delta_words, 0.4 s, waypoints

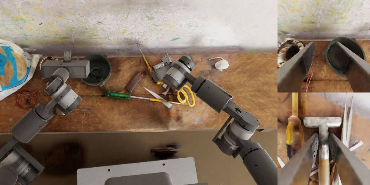R 114 1176 510, -15 94 31, 90 0 45, 21. L -264 1065 506, -1 77 64, 100 1 1, 38. Camera 1195, 0 94 33, 100 0 0

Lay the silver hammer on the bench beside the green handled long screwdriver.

R left 4 up 23 away 4 tipaway 0 close 21 L right 0 open 1
